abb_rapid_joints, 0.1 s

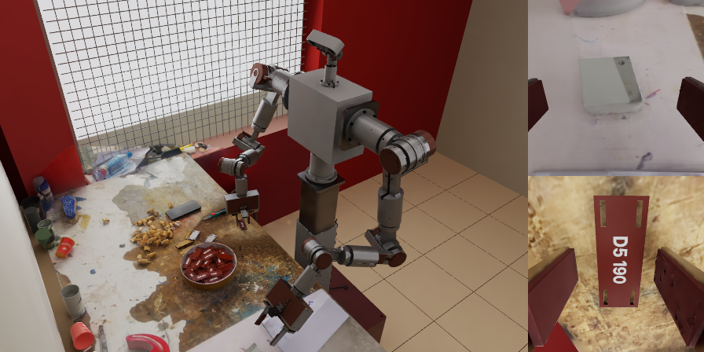R joints 110 -79 -123 -97 21 108 -38, 273 -207 20, 0 0 -100, 96 -28 0, 47. L joints -83 -87 107 -116 14 64 -18, 544 417 130, 72 1 -69, 0 -100 -2, 84. Torso joints 224. Base. Camera 1003 1123 1316, -44 -70 -56, -84 54 0
T_ROB_R: MoveAbsJ [110.2,-79.3,-123.3,-96.7,20.8,107.5,-37.9], vmax, fine, tool0;
T_ROB_R: g_MoveTo 46.6;
T_ROB_L: MoveAbsJ [-82.8,-87.3,106.7,-115.6,13.9,63.8,-17.7], vmax, fine, tool0;
T_ROB_L: g_MoveTo 84.0;
Set_torso [224.0];
Set_base [0.0,0.0,0.0];

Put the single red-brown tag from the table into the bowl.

T_ROB_R: MoveAbsJ [110.2,-79.3,-123.3,-96.6,20.5,107.0,-37.8], vmax, fine, tool0;
T_ROB_R: g_MoveTo 46.0;
